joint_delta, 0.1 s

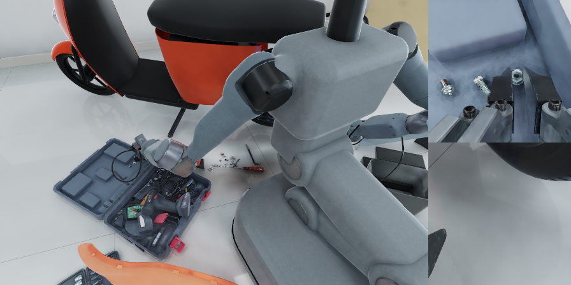R joints -105 55 30 92 24 6 -12, 290 -335 98, 76 22 -60, 28 -96 0, 101. L joints 42 -55 5 -42 -60 10 -9, 573 507 20, 63 22 -74, 32 -95 -1, 11. Camera -390 541 1033, 62 -32 -71, -46 -89 0

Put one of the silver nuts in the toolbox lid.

L500500500500500499501489
